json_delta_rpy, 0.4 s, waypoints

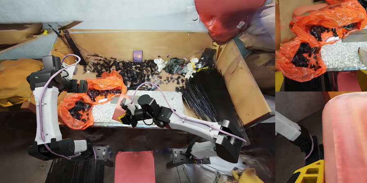R 138 101 239, -4 93 -38, 91 -12 -39, 2. L 271 335 315, 45 -2 -89, -2 -100 1, 94. Camera -126 -3 936, 52 2 -85, 3 -100 -1

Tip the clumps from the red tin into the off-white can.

{"right": {"position": {"x": -2.9, "y": -1.7, "z": 17.3}, "rotation": {"roll": 19.2, "pitch": -13.4, "yaw": -12.8}, "grip": 0.00}, "left": {"position": {"x": 0.0, "y": -0.1, "z": 0.1}}}
